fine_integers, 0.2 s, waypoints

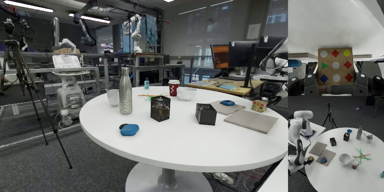R 375 -382 32, -2 85 -53, -100 -1 3, 57. Camera 71 625 300, 82 -51 -26, -53 -85 1
37545,-38160,3249,-16047,16190,9229,5658

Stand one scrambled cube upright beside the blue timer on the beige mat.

37720,-37941,7114,-16174,16351,9102,1711
